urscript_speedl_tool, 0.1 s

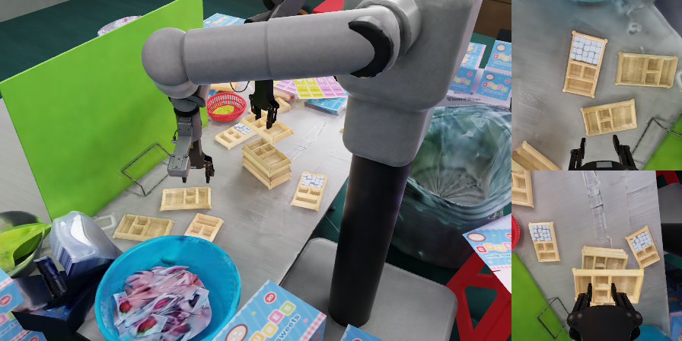R 17 676 1023, -1 100 0, 65 0 -76, 35. L -161 779 910, 0 100 5, -100 0 8, 53. Camera 849, 0 64 77, 100 1 0

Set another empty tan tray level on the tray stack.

speedl(in_tool([-0.008, -0.010, 0.063, 0.01, -0.04, 0.14]), a=5) # right
rq_move(172) # right
speedl(in_tool([0.005, 0.027, 0.034, 0.00, 0.06, -0.13]), a=5) # left
rq_move(60) # left
